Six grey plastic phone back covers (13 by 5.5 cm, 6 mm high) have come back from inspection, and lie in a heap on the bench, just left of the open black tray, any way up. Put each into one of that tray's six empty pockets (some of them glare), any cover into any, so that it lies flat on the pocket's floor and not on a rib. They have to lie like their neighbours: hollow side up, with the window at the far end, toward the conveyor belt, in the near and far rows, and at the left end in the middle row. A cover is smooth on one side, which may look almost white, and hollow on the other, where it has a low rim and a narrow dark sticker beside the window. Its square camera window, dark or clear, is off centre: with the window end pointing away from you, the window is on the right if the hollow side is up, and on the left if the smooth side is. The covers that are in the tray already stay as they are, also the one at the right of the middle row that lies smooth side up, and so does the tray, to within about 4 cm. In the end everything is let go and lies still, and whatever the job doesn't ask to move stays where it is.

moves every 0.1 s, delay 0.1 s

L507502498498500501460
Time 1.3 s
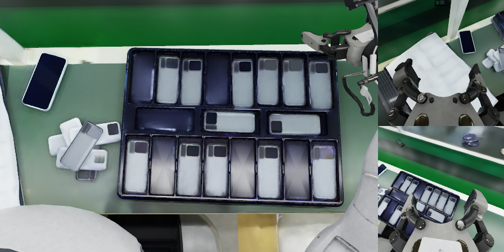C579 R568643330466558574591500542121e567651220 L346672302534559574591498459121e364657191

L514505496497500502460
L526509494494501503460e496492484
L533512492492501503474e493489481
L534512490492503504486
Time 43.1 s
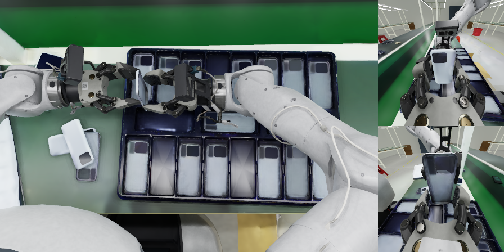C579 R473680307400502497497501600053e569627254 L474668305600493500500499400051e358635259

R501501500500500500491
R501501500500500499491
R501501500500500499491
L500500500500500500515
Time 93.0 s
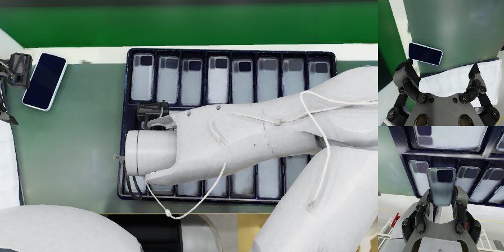C579 R486704269493600501600507501052e555601273 L402687306534594497500497400119e335598251

R500502504497503494490
R500501502498501498490
Re495495502
Re496495502
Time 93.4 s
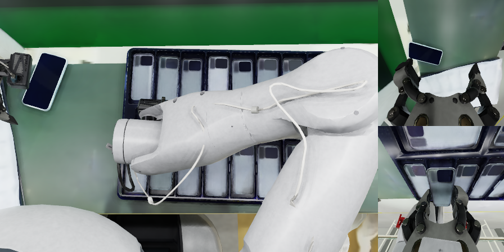C579 R486704270497600498600503497052e550597277 L402687306534594497500497400119e335598251

hold
hold
hold
hold
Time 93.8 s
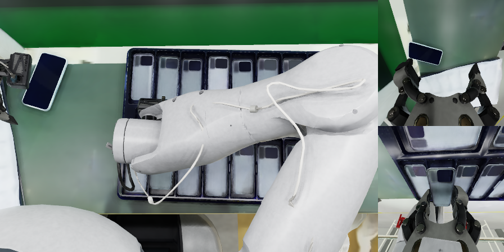C579 R486704270498600498600502498052e549597277 L402687306534594498501497400119e335597251

R500504499
R499508498
R500514497e485495506
R500517497e481493508
R503515500
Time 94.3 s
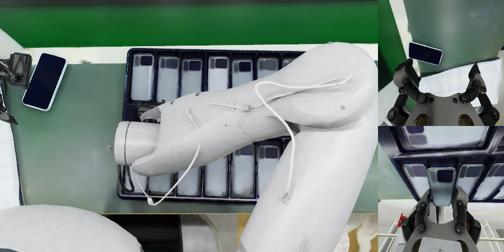C579 R485709268497600498600503497052e546597278 L402687306534594498501497400119e335597251

R501512501
R500509500e484492505
R501506500e481485505
R503501503501499499514
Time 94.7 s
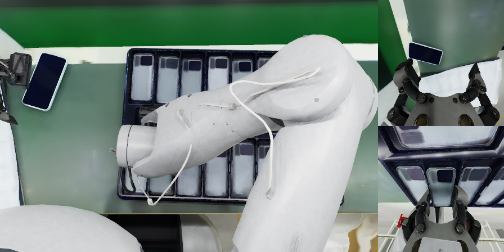C579 R485713268497600498600503497052e541595280 L402687306534594498501497400119e335597251

R502500502501500499507
hold
hold
hold
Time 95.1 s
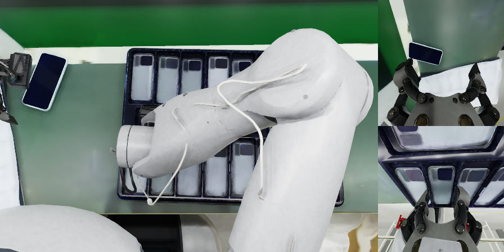C579 R486713268498600498600502497059e539593281 L402687306534594498501497400119e335597251

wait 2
R500494501
R500488501
R503475501500500501540e500469495
R506464501500500501540e503457491
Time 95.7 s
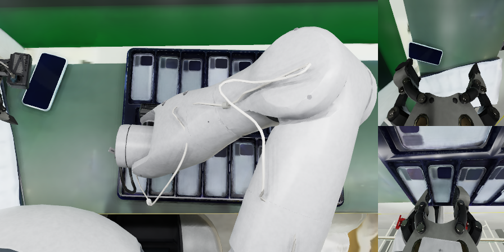C579 R486708268497600497600503497070e540588279 L402687306534594498501497400119e335597251

R515455504501499499540
R520452503501499500532
R522453503501500501520
R523454503501501500509e520450463
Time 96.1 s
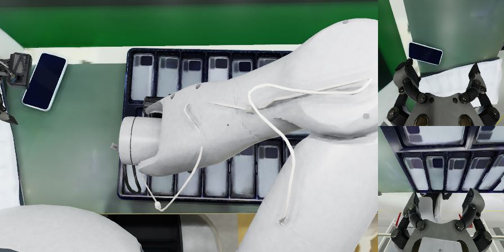C579 R493691268498600497600502499119e545571272 L402687306534594498501497400119e335597251

R517465504e506455469
R512475506
R506488502
R502496501e500493495
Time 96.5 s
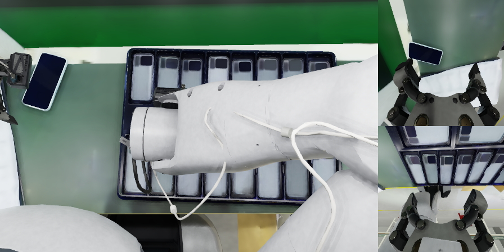C579 R498680269498600498600502498120e549559263 L402687306534594498501497400119e335597251

Re498496498
hold
hold
hold
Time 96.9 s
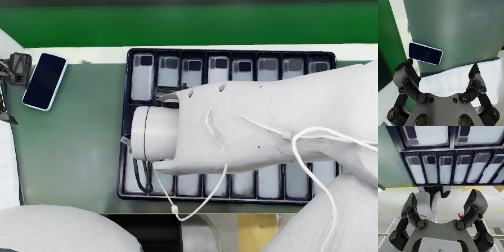C579 R498680269498600499600502498120e549558262 L402687306534594498501497400119e335597251

hold
hold
hold
hold
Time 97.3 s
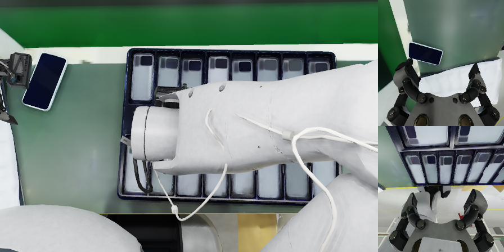C579 R498680269498600498600502498120e549558262 L402687306534594498501497400119e335597251

hold
hold
hold
hold
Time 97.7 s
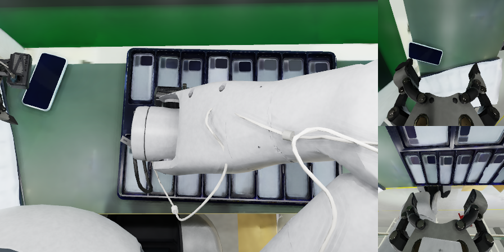C579 R498680269498600498600502498120e549558262 L402687306534594498501497400119e335597251

hold
hold
hold
hold
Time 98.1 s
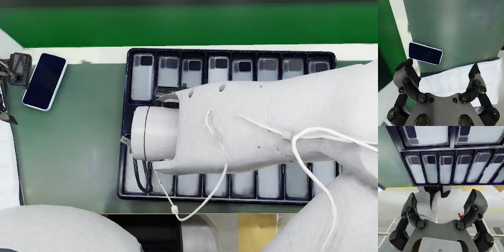C579 R498680269498600498600502498120e549558262 L402687306534594498501497400119e335597251

done
